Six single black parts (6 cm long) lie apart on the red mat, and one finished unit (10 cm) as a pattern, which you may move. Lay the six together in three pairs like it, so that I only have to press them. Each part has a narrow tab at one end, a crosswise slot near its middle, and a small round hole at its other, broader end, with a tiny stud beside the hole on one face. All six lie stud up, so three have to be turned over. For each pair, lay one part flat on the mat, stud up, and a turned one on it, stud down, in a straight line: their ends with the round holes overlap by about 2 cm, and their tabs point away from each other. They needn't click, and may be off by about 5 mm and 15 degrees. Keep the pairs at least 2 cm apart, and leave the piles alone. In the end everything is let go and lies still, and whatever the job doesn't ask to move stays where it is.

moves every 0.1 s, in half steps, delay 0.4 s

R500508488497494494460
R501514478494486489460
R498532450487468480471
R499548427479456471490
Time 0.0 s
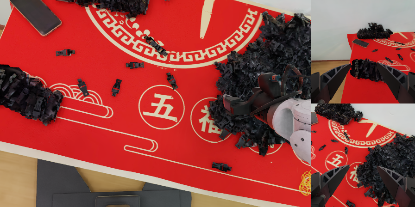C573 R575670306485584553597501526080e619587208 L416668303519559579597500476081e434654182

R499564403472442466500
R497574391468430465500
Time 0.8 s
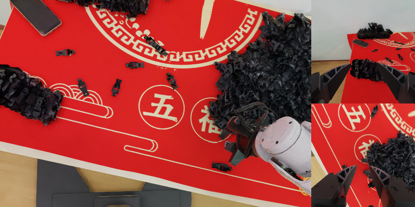C573 R576692274496599515549488587038e619587212 L416668303519559579597500476081e434654182

R498522488496494499500
R499508494
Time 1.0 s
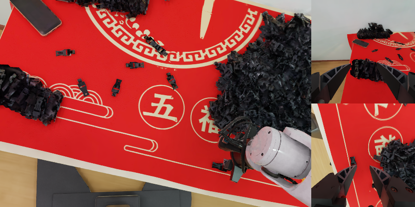C573 R576699266499600505530496595038e619590216 L416668303519559579597500476081e434654182

hold
hold
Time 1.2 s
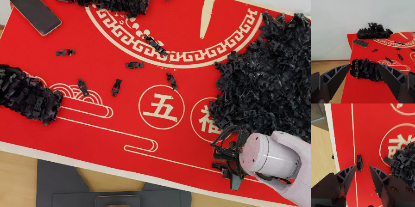C573 R575703263500600501524499597038e619592218 L416668303519559579597500476081e434654182

hold
R505510491
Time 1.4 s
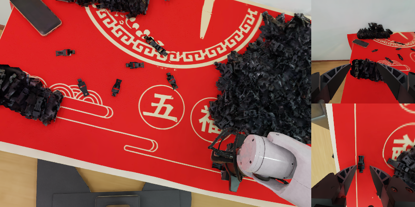C573 R575704263500600500523500597038e619593219 L416668303519559579597500476081e434654182

R508518487500498500500
R506524487
R505526493
R501520496
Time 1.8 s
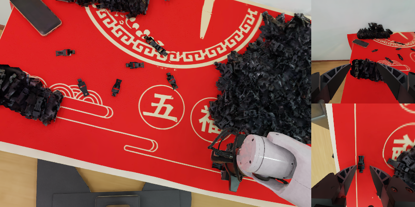C573 R575705263500600500523500597038e619593219 L416668303519559579597500476081e434654182

R499514496
R498508498
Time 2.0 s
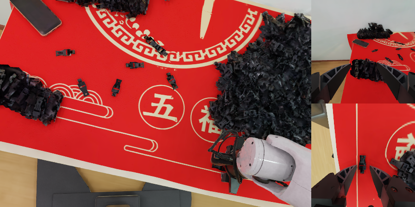C573 R576707261500600500522499597038e619593219 L416668303519559579597500476081e434654182

R498504498
hold
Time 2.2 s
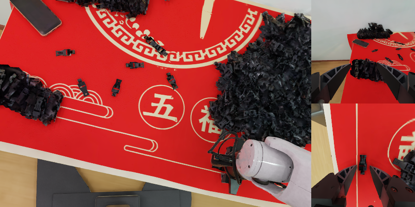C573 R577709261501600500522499597038e619594220 L416668303519559579597500476081e434654182

hold
R498500498498500502493 L508500501500504498493
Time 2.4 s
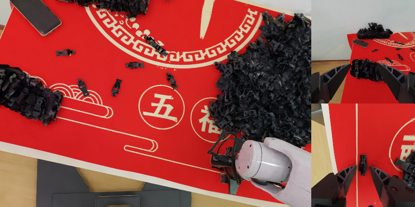C573 R577710261501600500522500597038e619594220 L416668303519559579597500476081e434654182

R500500500498500502493 L514498502501508496493
R502500500500500500486 L535498505503518491486
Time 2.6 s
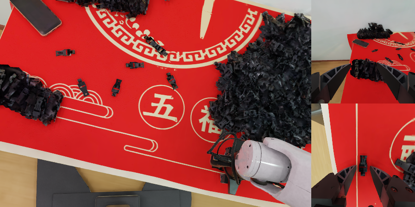C573 R576710261501600500522500597038e619594220 L416668303519559579597500476081e434654182

R500500502500500500486 L550496508502526490486
R500500502500500500486 L564496510504534485486
R500500500500500500487 L575494513505540483486
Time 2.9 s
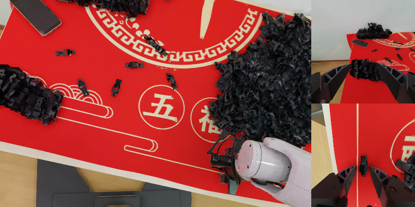C573 R576711260500600499522501598032e619594220 L418667303522558578597499474075e433654183

R496486503502500502493 L577494512507540483488
R493470507501500504493 L577492514507540483493
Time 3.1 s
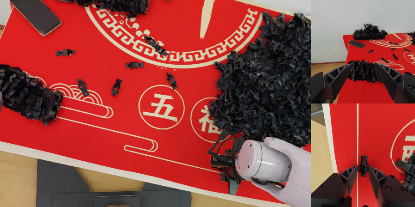C573 R576711261500600500522501598022e619594220 L423667303531557576594495465064e431654184

R471446523503500518493 L577492512507540481500
R450430542505500530490 L577492514509540480500
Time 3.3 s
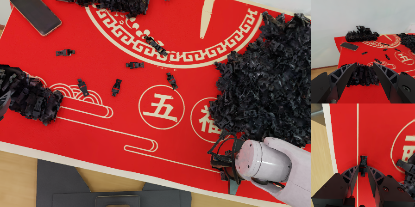C573 R576711261500600499522501598021e619594220 L431667304545553572587490452055e428654186

R429422562507498543490 L579492514511538480500
R410422575508498553490 L579492514511538480500e461496551
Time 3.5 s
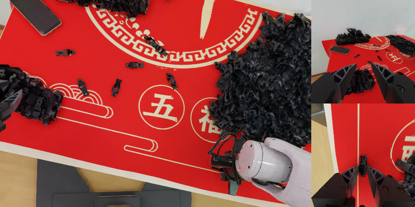C573 R576708260498600499522502598021e619593219 L439666305559547566579487440049e425654190

R407428581509500557490 L581490512511538478500e456492553
R403436580509500559490 L577496510509538480500
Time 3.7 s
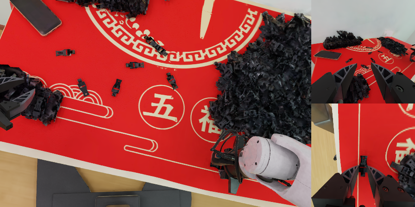C573 R570702263487599499522503598021e619591217 L447665306571541558568484428048e423655194

R401442580508500562490 L578494510509538478500
R399446579508498562490 L579488514511536478500
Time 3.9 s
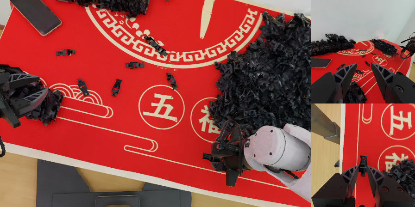C573 R560694270467595501520506598021e619590216 L456664307581532549556482419048e419655199

R399450581508498562490 L581486516513534478500e490494580
R397452579508498562490 L585486515512534476500e491490586
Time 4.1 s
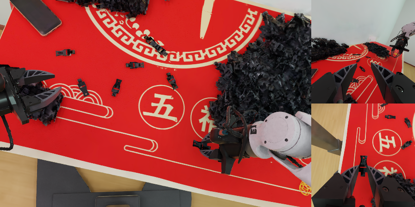C573 R549687278447585504518507598021e619591218 L463664308589524538543481412048e417655205

R399456577508500562490 L581494512511534478500
R396458573508500562490 L583490511513534478500
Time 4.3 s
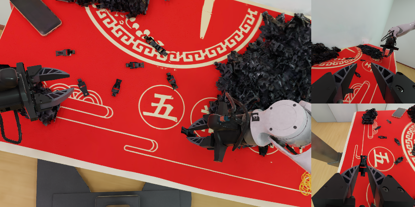C573 R538681286429570505516508598021e619595223 L471663308595516527530482406048e417655212

R407466565506498554490 L577486512511528478500
R418472557505498548490 L571486513507522481500e524482575
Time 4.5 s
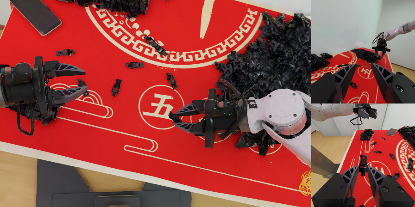C573 R528675294415552507513509599021e617601230 L480662309599506516516484403048e417655220

R446482541503500532490 L550490508504514489500e502482550
R463492524501500520490 L529498504502508498500
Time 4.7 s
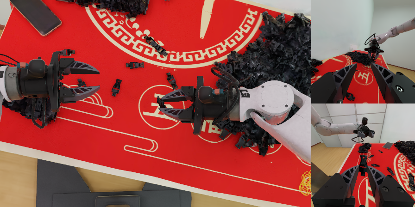C573 R517670302405531509512509599021e613607238 L488661310600498503503488401048e420655229

R484494513502500510490 L510498502
R495498505 L504498501
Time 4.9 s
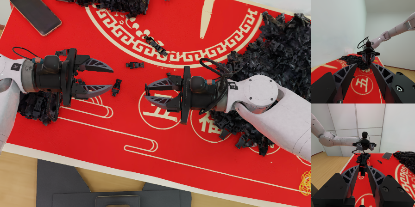C573 R509667308401514508509508599021e609614244 L495660311599490495494491401048e423654236

hold
hold
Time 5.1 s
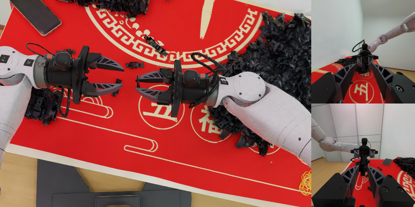C573 R505666310401506508509509599021e605618247 L498660311599490492491492401048e424652239

hold
hold
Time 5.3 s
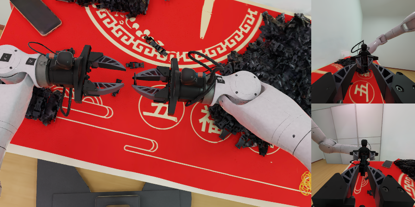C573 R504666310400505508509509599021e605619248 L499659311599489492491492401048e424652240

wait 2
L512500496502500500495
L523498494504500499495
L531496491506500499493
L531498491504500499493e482494501
L523500494502500500493e472488504
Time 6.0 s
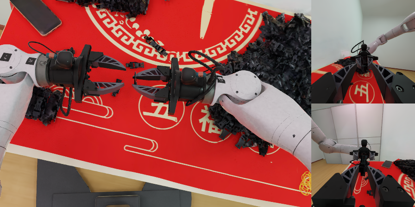C573 R504666311400505508508508599021e604619248 L499659311599489492491492401046e424652240

L511504494503502504493
L504498499502500502493
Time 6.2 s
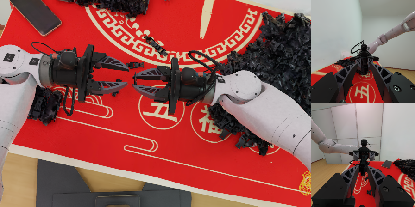C573 R504666311400505508508508599021e604619248 L502659311599489492491494401042e424652240

L502498500500500502493
L500500500500500502493
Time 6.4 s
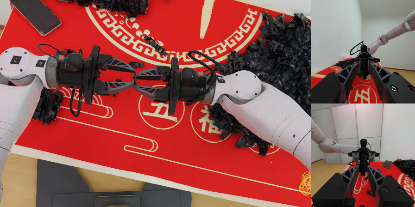C573 R504666311400505508508508599021e604619248 L505659310599488492491494401037e423652240

L498502500500500500493
L498500500500500500493
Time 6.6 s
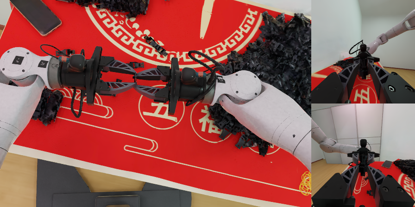C573 R504666311400505508508508599021e604619248 L506659310599489492491495401032e422651240

L500500500500500500493
L500500500502500500493
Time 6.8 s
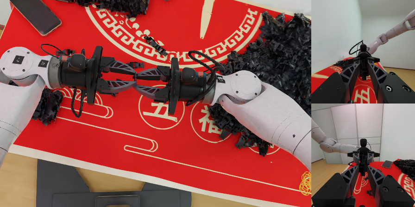C573 R504666311400505508508508599021e604619248 L506658310599489492491495401027e422651240

L500500500502500500493
L500500498500500500495
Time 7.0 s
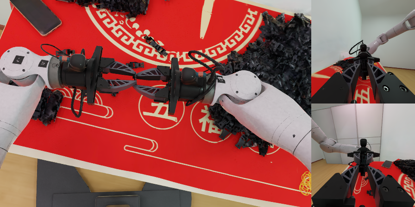C573 R504666311400505508508508599021e604619248 L506659310599489492491495401022e422651240

R500500500500500500518 L500500498500500500492
R500500500500500500518 L500500500500500500492
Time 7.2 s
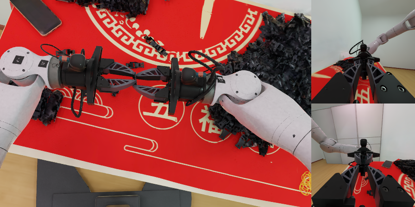C573 R504665310400505508508508599021e604619248 L506659310599489492491495400020e422651240

R500500500500500500513 L500500500500500500492
hold
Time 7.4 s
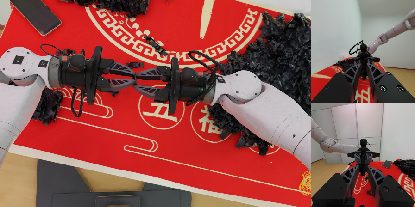C573 R504665310400505508508508599021e604619248 L506659310599489492491495400020e422651240

hold
hold
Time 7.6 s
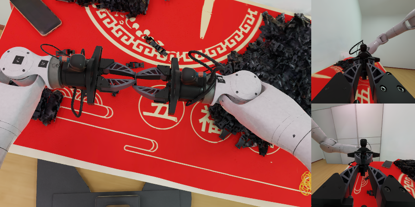C573 R504665310400505508508508599036e604619248 L506659310599489492491495400020e422651240

hold
R512502500500500498500 L486502502501500504490
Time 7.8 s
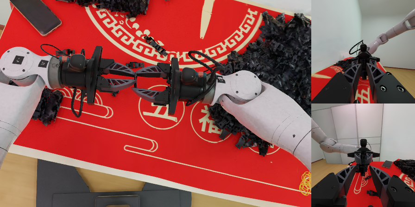C573 R504665310400505508508508599038e604619248 L506659310599489492491495400020e422651240

R522502501499500496500 L472506504501500506490
R532516513501500478500 L444520519501498522490
R534526525504500461500 L424530534502496536490e432456521
R522532537506498448500 L404540547504496552490e418438533
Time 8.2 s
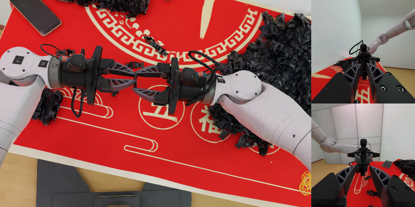C573 R505666310400505508508508599038e605618248 L505659310599489492491495401020e421651240

R508542541505496441500 L397550555504496564490
R495542543507494438500 L398550560505494568490
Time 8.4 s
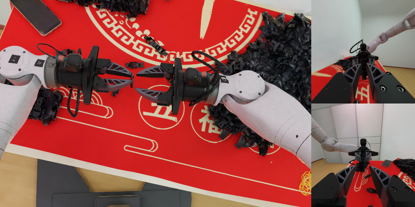C573 R508668311401512508509509599038e606616247 L501661311600495492492494401020e418649241

R486542543506492436500 L402548562505494568490
R479542544505490439500 L406548561505494568490
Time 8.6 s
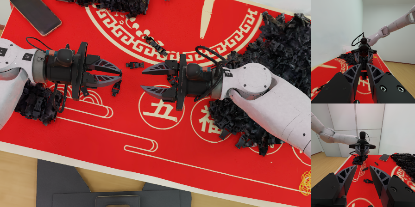C573 R512672315405530508510505599038e606613249 L492666315599512493494493400020e411644244

R475544544505490439500 L409548563505494568490
R475548544503488439500 L411552563507494568490e492438550
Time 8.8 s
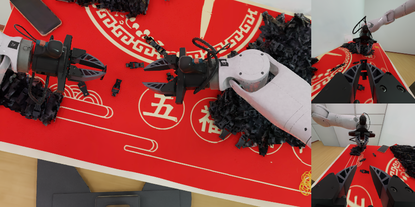C573 R512677320415551508510501600038e605611253 L482672321593536495498492400020e406638247

R473548545501488439500 L413552564507494568490e504440552
R471552547500488437500 L411554563505494570490
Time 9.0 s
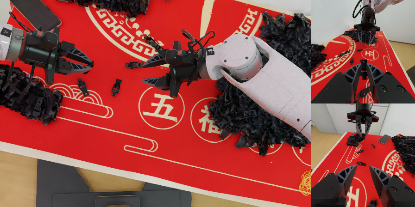C573 R511682324428570506507498600038e600609260 L473678326581558497502493400020e403633251

R471556545498488438500 L419554563505494570490
R472554541498490446500 L436554555505496560490
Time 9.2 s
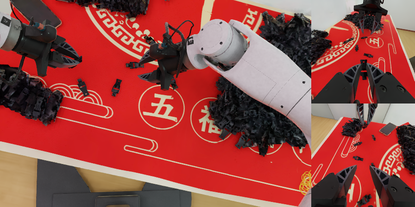C573 R510687329446584505503496600038e592608268 L464684332565576500505495400020e403627256

R476550538499490454500 L446552545506496550490
R488540524501494469500 L466542528503496532490
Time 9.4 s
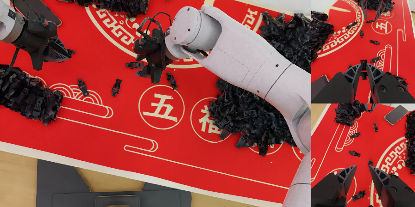C573 R508693334466594502498497600038e579606277 L454691338544590502509498400020e404623261

R490530514501496484500 L486530514500498516490
R501518504499498492500 L493514507501500506490
